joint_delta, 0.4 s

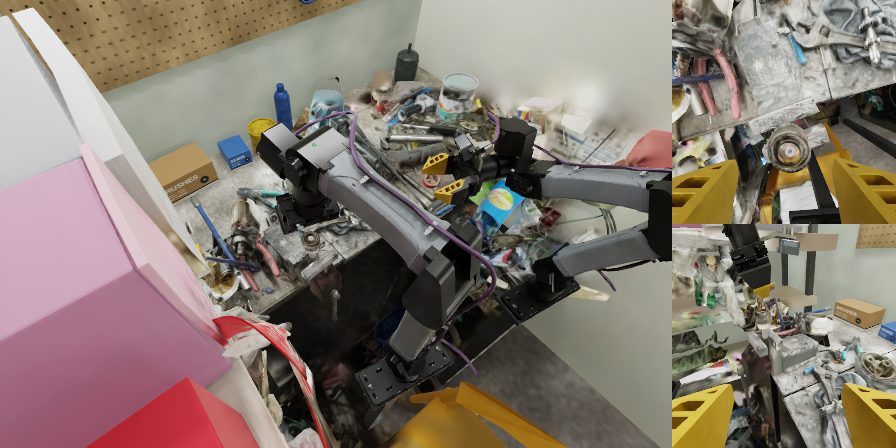R joints 8 69 35 21 -67 -11, 273 -8 251, 25 96 -9, 97 -25 -2, 65. L joints 19 89 97 -83 6 23, 299 288 251, 28 -1 -96, -8 -100 -1, 55. Camera -105 425 827, 52 -27 -81, -45 -89 0

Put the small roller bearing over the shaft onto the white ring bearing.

R500500500500500500499 L530428483457505534501
